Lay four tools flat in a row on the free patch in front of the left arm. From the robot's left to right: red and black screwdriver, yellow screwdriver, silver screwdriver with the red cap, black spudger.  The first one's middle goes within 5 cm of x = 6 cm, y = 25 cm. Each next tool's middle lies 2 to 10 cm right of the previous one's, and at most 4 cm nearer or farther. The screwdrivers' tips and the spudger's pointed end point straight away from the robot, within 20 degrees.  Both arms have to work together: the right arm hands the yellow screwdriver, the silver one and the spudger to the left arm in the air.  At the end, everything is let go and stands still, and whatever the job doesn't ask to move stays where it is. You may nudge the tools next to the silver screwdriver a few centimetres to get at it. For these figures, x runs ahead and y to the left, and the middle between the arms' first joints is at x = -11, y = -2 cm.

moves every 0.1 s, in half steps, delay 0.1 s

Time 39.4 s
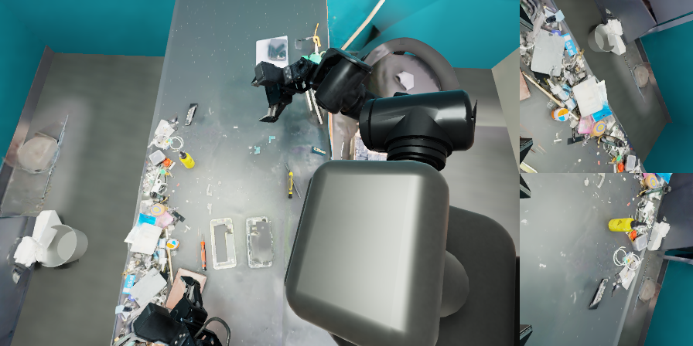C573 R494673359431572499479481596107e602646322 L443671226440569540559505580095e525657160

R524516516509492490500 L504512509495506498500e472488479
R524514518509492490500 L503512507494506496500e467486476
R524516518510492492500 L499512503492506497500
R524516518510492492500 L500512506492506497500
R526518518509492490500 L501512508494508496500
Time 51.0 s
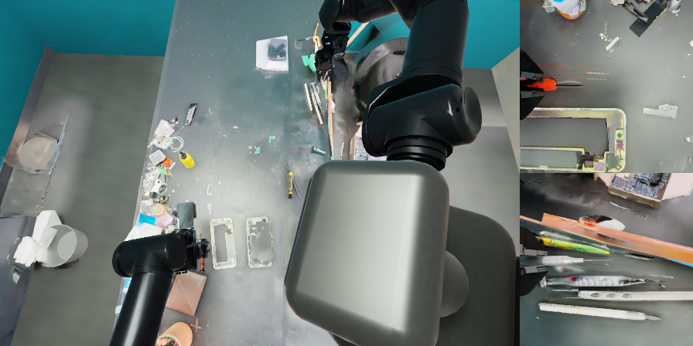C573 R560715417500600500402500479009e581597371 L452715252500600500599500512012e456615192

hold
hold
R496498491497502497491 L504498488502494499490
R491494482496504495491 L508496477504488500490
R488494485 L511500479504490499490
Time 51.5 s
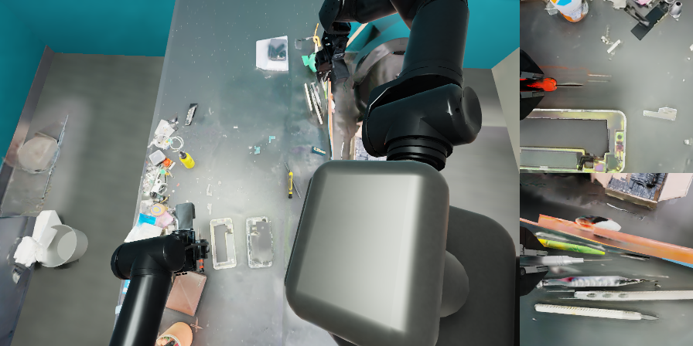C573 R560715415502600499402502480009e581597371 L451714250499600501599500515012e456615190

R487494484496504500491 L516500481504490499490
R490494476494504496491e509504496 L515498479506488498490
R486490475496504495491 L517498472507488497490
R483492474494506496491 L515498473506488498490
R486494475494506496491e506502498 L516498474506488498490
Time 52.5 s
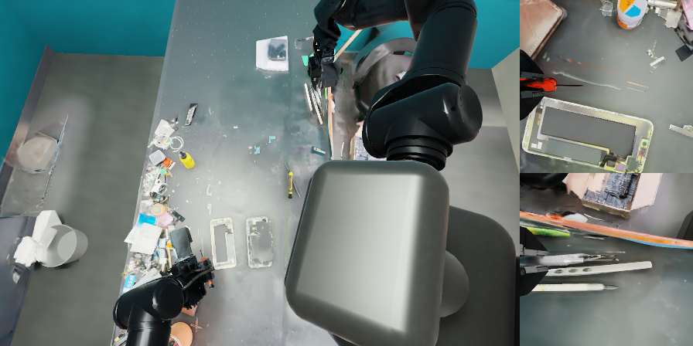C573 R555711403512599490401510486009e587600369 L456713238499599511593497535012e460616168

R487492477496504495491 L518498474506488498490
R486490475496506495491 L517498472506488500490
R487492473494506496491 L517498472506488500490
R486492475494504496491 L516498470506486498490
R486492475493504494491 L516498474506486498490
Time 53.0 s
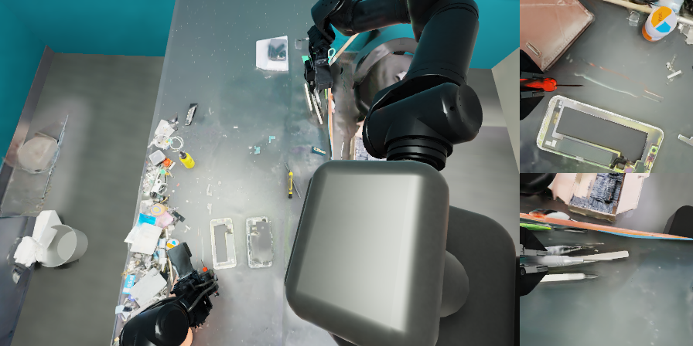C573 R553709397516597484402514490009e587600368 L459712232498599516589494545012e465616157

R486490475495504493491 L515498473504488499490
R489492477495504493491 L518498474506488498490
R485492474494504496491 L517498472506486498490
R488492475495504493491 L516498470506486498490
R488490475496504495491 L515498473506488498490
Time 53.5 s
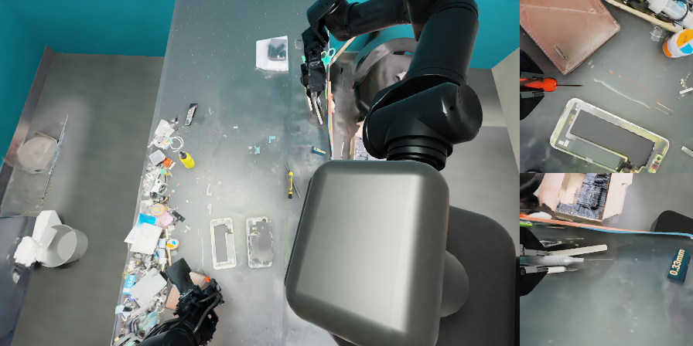C573 R550707390521595479402520493009e587599369 L462711225497598521583491555012e470614147

R486490475494504496491 L516500474504488499490
R485492474494504496491 L518502474501488497490
R489492477495504493491 L519502471499486498490
R487490473493504494491 L517502472499486498490
R488492475495504493491 L519502473500488496490
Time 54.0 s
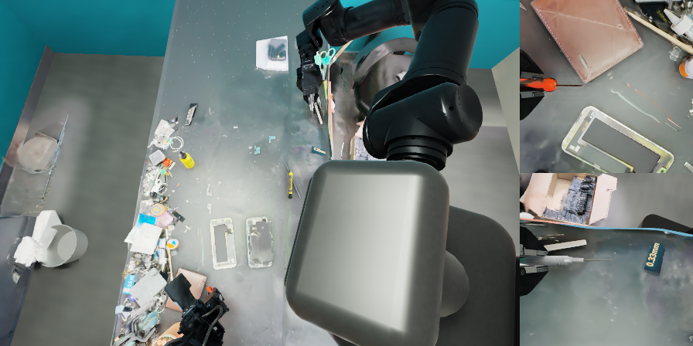C573 R547705383525593473403524496009e587599369 L465711219494597523576489564012e476612140

R488492475495504493491 L519506473498488494490
R490492474493502494491 L521508472494486496490
R490492474493502494491 L523508472494486496490
R488490475495504493491 L523508472493486494490
R488490475495504493491 L521508472494486496490
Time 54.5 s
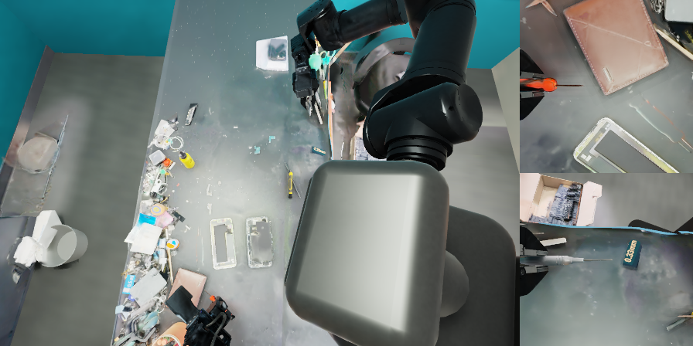C573 R544703377529590467405530498009e585598370 L468711213494598519568490573012e480611136

R486490475496504495491 L520508475494486496490
R488492475495504493491 L523510472493486494490
R485490474493504494491 L521508472494486496490
R488490475495502493491 L523508472494486496490
R489492477496502495491 L524508473493486494490
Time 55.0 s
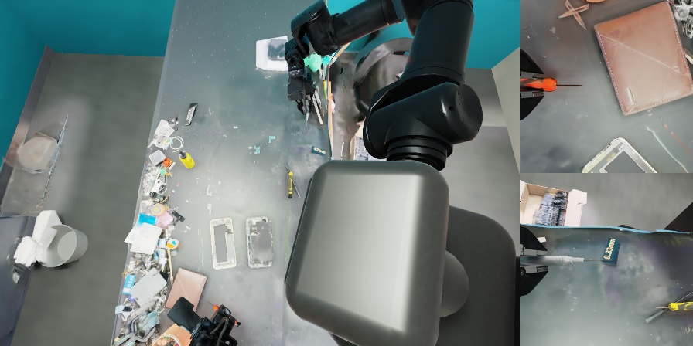C573 R541701370532587462406535500009e583597370 L471713206494599514558492581012e483610133

R488492475494504496491 L521508472493486494490
R488490475493504494491 L521508472494486496490
R488490475495504493491 L523508472494486496490
R486490475495504493491 L523508472493486494490
R488490475495502493491 L521508472493488494490
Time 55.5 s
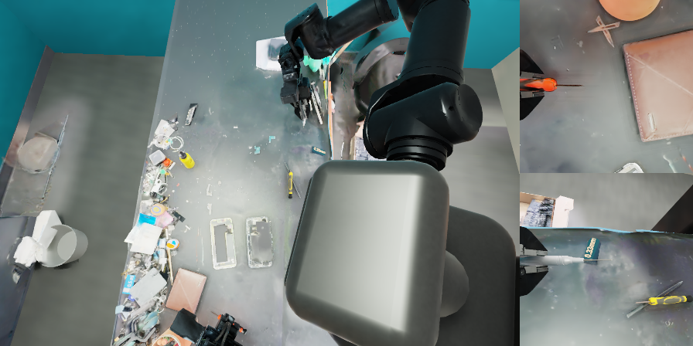C573 R538699364535583456408540502009e579595371 L475714200496600508547495588012e486609130

R489492477495502493491 L519508473494488496490
R490492474493504494491 L522510474494486496490
R490492474495504493491 L522510474494486496490
R490492474495504493491 L522508474493488494490
R490492474495502493491 L520508475493488494490
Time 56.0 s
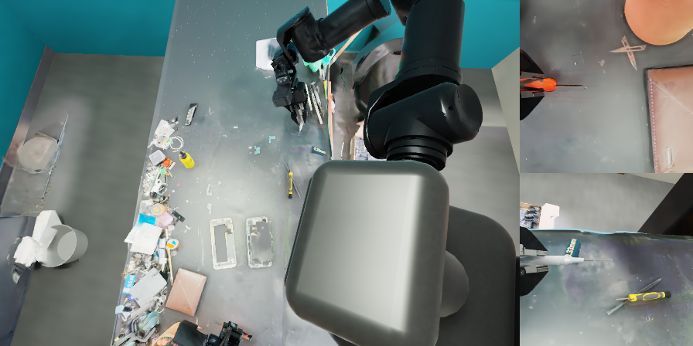C573 R536696357537579451411545504009e574593373 L478716194498600503536498593012e488608128

R490492476495502493491 L515512483497492497490e513506495
R488492475495504493491 L512518487e510510498
R488492475495504493491 L509518490497496499490
R490492474495504493491 L508518493
R488492475495504493491 L507518497
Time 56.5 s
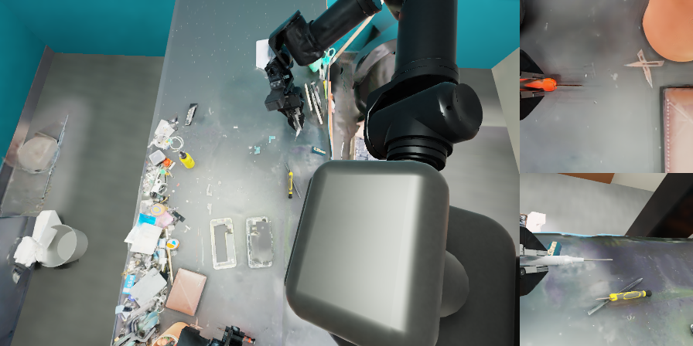C573 R533694351540574445414550505009e569591374 L480719191499600500531500595012e490609128

R488492475493504494491 L507514497
R486492475494502496491 L508512499
R488492475496502495491 L506510500
R487492473495504493491 L508510499
R486492475495504493491 L506510498
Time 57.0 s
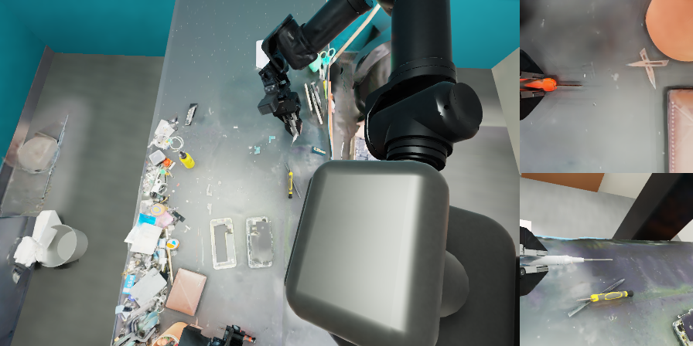C573 R530692344542569440417555505009e563589374 L480722190499600500530500595012e490610128

R488492475495504493491 L506508500
R487492473495504493491 L506506500
R487492473493504494491 L506504500
R486492475494502496491 L506506498
R489492477496502495491 L506506500
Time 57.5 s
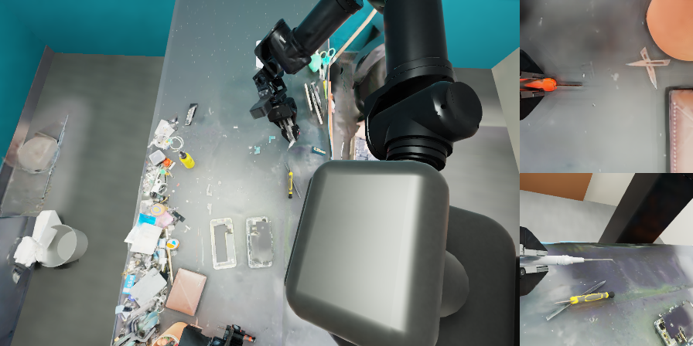C573 R527690337543563435420560505009e558588374 L480723190499600500530500595012e489611129

R487494473496504495491 L506504500499498498514
R486494471496506495491 L506502500499498498510
R487494473495504493491 L508502499499500498508
R487494473496504495491 L506502498
R488496475496504495491 L506502498
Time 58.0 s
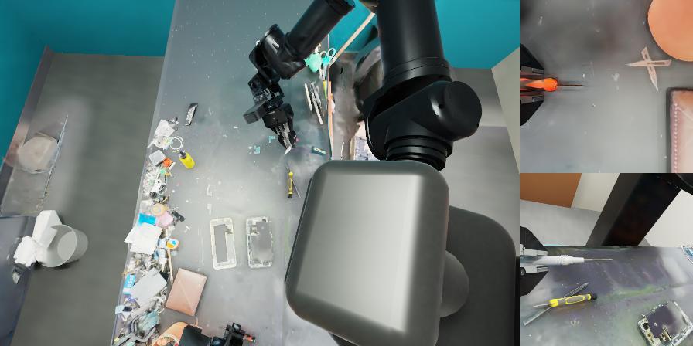C573 R524688331543558431424564506009e553588374 L480723190499600500530500595021e489611129

R489498472496506495491 L502498499
R489502472497506497491
R489502472497506497491 L500496500
R489500472497506497491 L500494500
R489500472499506496491 L500494500
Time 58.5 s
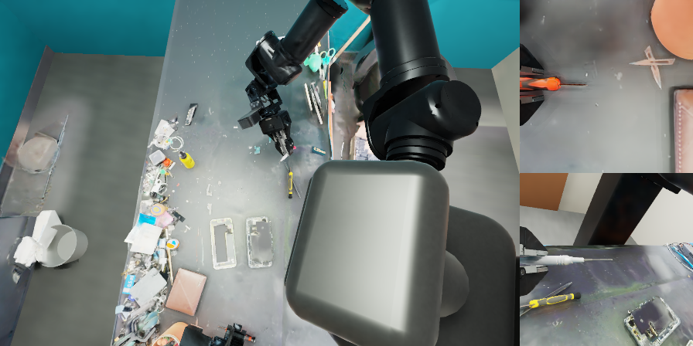C573 R522688324541554426426567508009e550589373 L481723190500600500530500595021e489611129

R491502471499506496491 L498492501
R488502470497506497491 L496488501
R488502470497506497491 L496486501
R490502470497506497491 L494486502
R491502471497506497491 L496486501503500501500
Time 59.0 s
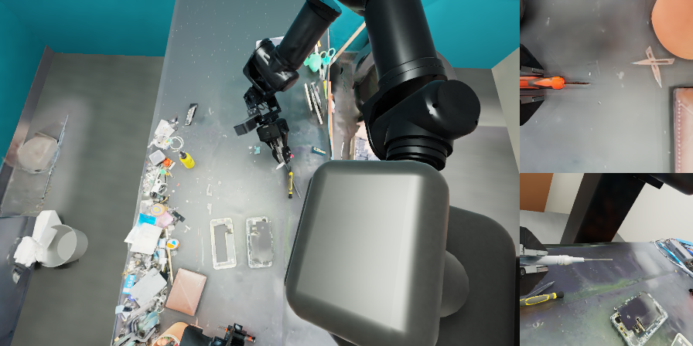C573 R519688317537551423429569511009e546590373 L481721190500600500530500595021e490610128

R491502471499508496491 L497482508507500502505
R490502470499508498491 L496480512509500501505
R490500470497506499491 L495478515509500501500
R488500470497506497491 L496478517508498503500
R489502472497506497491 L496478517508498503500
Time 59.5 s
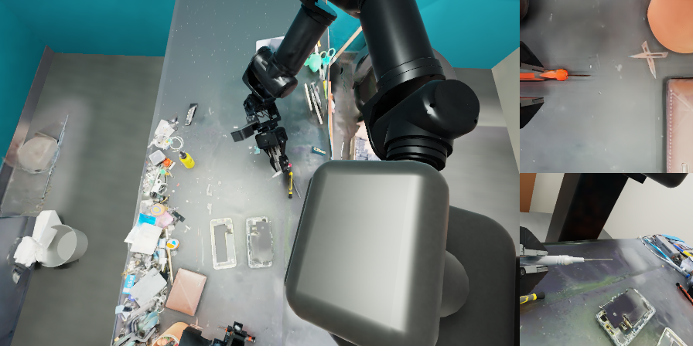C573 R517688310533549419431571515009e544591372 L482717193500600506530495595025e491607127

R491502471497506497491 L498480518512500502500
R490502470497506497491 L497480520512500502500
R490502470497506497491 L497480520512500502500
R490502470499506496491 L496480523514500503500
R491502471499506496491 L495482519512500504500
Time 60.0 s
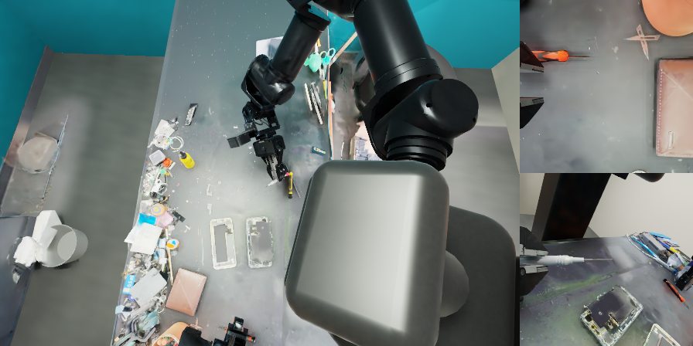C573 R514689303529546416434573517009e541592371 L482713198499599516530485594025e493605125

R490500470497506497491 L497482520512500502500
R490502470497508497491 L500480522512500502500
R490502470497508497491 L498480522512498504500
R490502470497506497491 L498480522512498504500
R491502471497506497491 L501482519512500502500
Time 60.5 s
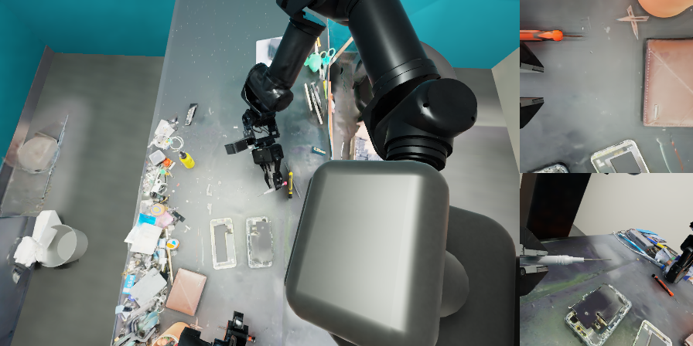C573 R512689296524544413437575520009e538594370 L482708204497596526530476592025e494603124

R490500470497506497491 L501482519512500502505
R490500470497506497491 L499482520512500502505
R489502468497506497491 L500482522512500502500
R490502470497506497491 L499482520512500502500
R491502471497506497491 L499482520512500502500
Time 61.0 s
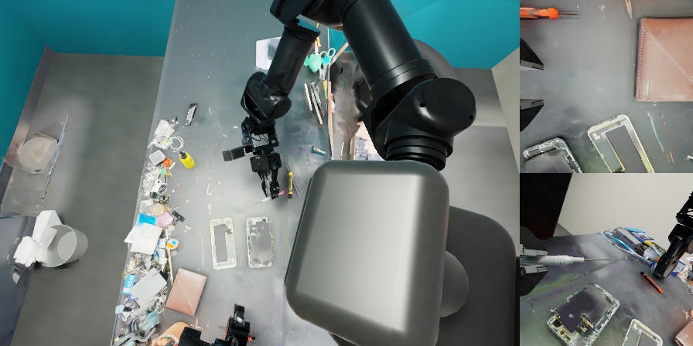C573 R509690289520541411441578522009e535596369 L483704209496593536530466589030e495601123

R490500470497508497491 L499482520512500502500
R491500467497508497491 L500482522513500501500
R491500467497506497491 L500482522512500504500
R490502470497506497491 L499482520512498504500
R490502470497506499491 L504482520512500502500
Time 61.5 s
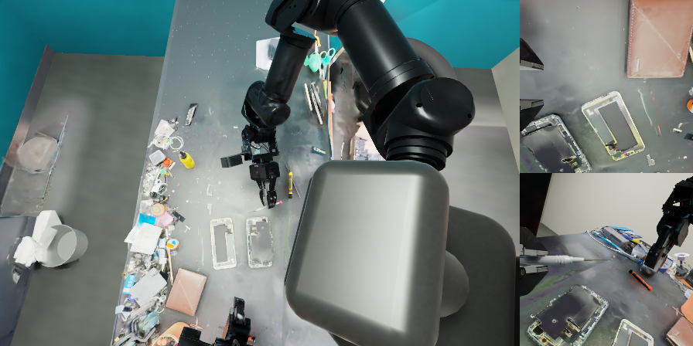C573 R506690282515538409445580524009e533599368 L483700215494588547531457585030e496600122

R491502471497506499491 L505484517511500500500
R490500470497506497491 L504482520513500499500
R489500468497508497491 L503484518512500502500
R489500468497508497491e498518494 L501484519512500502500
R492500469497506497491 L505484519511500500500
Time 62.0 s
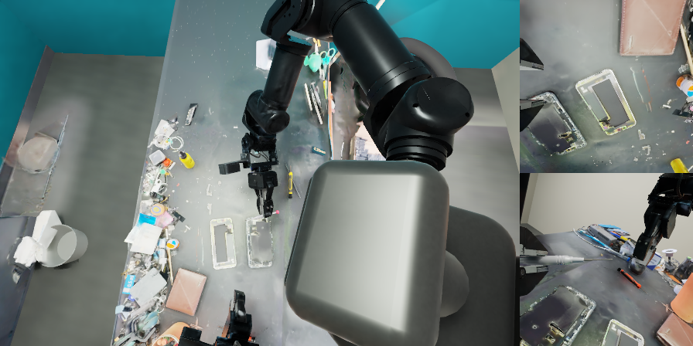C573 R504691276510536407448581526009e530602366 L484695220493583556531448580030e497599122

R492502469497506497491 L503482518512498502505
R492502469497506497491 L504482520512500502505
R490500470497506497491 L505484519511500500500
R489500468497508497491 L502482521513500501500
R490500470497508497491 L504484520513500501500
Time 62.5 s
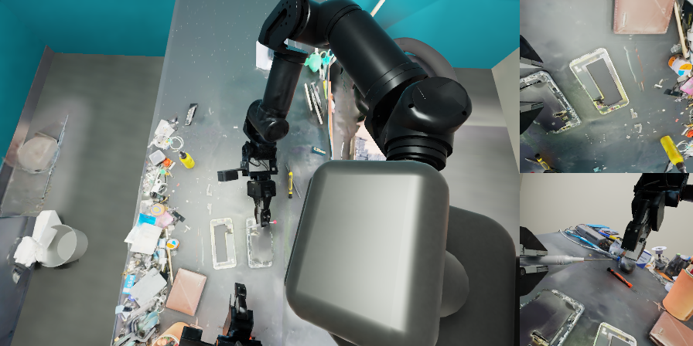C573 R501691269505534406452583527009e529605365 L484691226492576564531441574034e497599122

R492500469496506495491 L505484519512500502500
R490500470497506497491 L506482521512500502500
R490500470497508497491 L505482524513500501500
R490500470497508497491 L505482524513500501500
R493500471497506497491 L505486519511500500500
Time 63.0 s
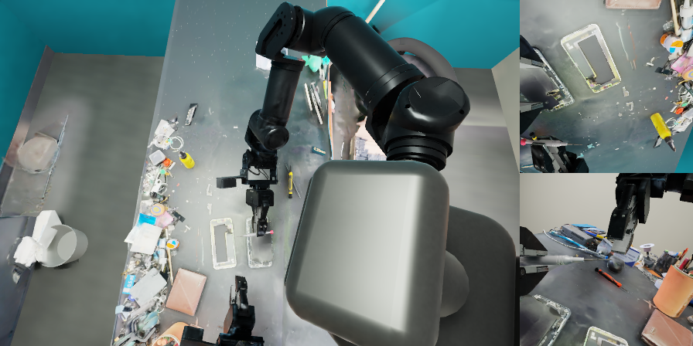C573 R499691262499531405456585529009e527609363 L484687231490568573532433567034e498600122

R492494475497506497491 L505486519511500500500
R493490477497506497491 L503484518513500501500
R493488477497506497491 L505486517513500501500
R494490479497506497491 L503490514509500501500
R495492483497506497491 L503490514509500501500
